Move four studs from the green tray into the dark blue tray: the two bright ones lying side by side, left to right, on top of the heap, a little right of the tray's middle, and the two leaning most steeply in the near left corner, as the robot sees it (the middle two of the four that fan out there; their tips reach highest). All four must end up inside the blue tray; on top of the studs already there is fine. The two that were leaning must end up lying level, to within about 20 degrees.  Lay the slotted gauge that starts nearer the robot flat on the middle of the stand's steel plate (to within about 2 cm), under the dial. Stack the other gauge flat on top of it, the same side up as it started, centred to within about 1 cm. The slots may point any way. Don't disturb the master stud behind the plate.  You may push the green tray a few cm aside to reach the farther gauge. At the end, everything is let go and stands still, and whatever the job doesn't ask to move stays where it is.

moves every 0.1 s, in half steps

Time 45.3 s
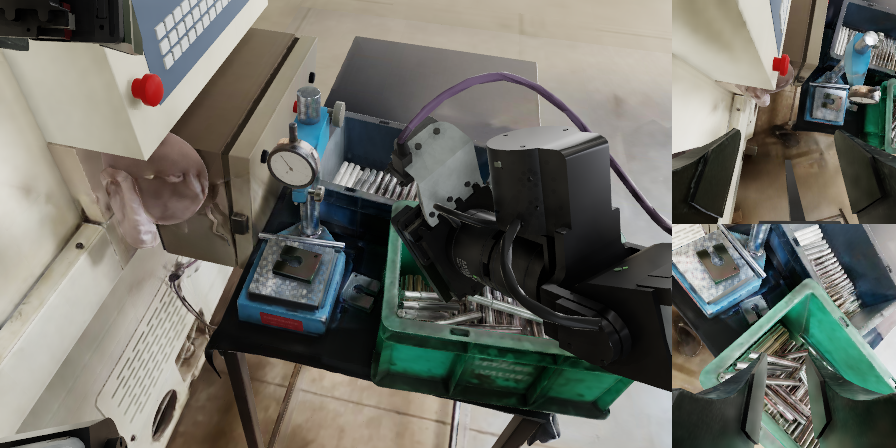C547 R529603341461552576572466560035 L453549346507557582600498493087

R552520494471416474500
R561520492468416477500
R570512498469420481500
R572506499469422485500
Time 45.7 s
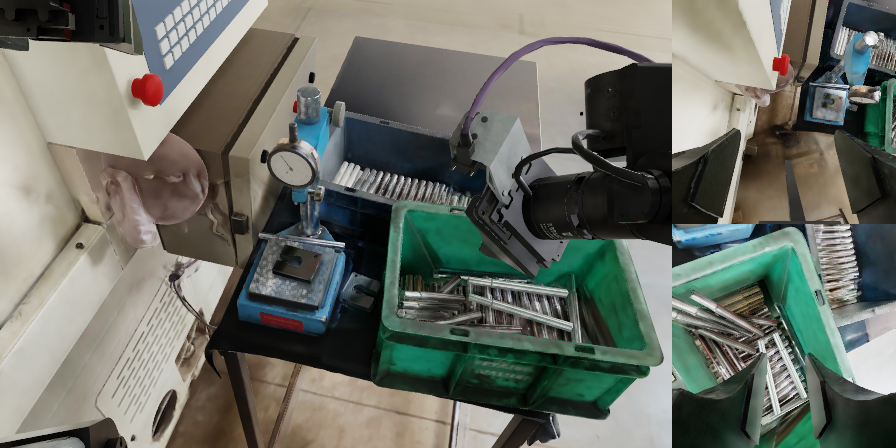C547 R545606346455568558551467579035 L453549346507557582600498493087

R567502510474428489500
R565502517478436491500
R550518500477446492500
R540536480474456489500
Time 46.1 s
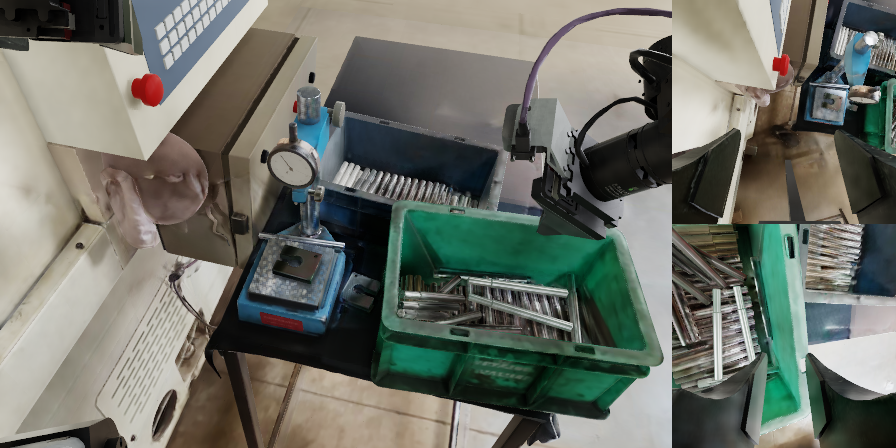C547 R564609356453580538524470592035 L453549346507557582600498493087

R514536462475468496500
R500526460478476501500
R489500471488486504500
R484482482495494506500
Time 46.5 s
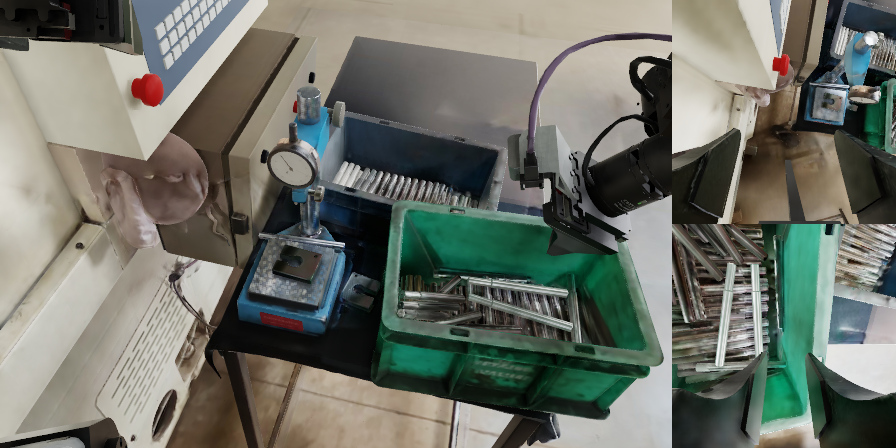C547 R567614353452583528513475596035 L453549346507557582600498493087

R482480486496496508500
R482480486496498508500
R482480486496498508500
R482480486496498508500
R482480486496498508500
R482480486496498508500
R484480485496498508500
